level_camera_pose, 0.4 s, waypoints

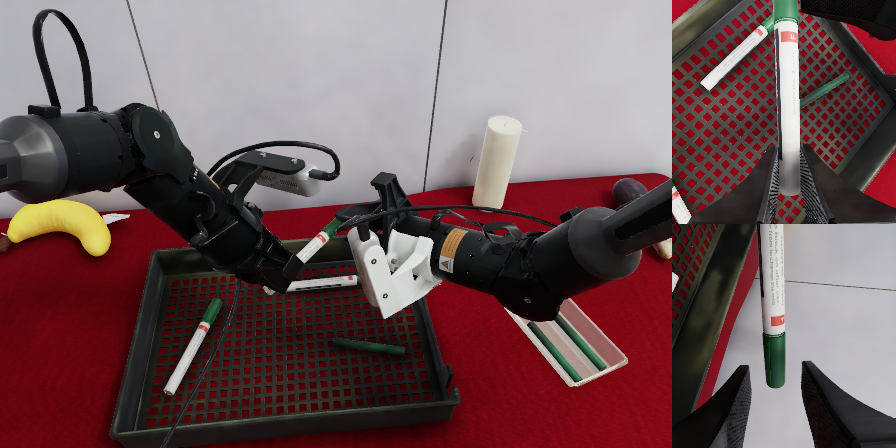R 8 426 446, -74 28 61, -26 -96 13, 31. L -78 434 375, 43 89 14, 75 -26 -61, 13. Camera 570, -2 69 73, 100 3 0
R502607362426528561474404513031 L480609344543589514575474439013

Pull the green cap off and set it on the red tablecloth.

R498608365427529562474405514032 L480609344543589514575474439000
